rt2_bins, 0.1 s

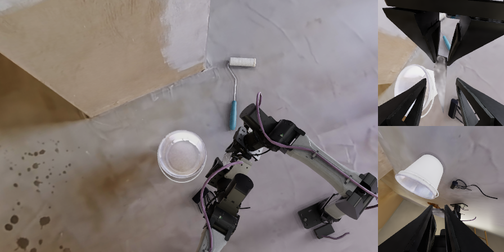R 329 -53 213, 0 62 -79, -84 -43 -33, 20. L 300 -14 212, 63 -31 -71, -71 -60 -36, 53. Camera 292 116 1273, 16 -7 -98, -40 -92 0

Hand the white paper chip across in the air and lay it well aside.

0 132 118 126 126 129 131 212 132 133 129 125 133 123 99
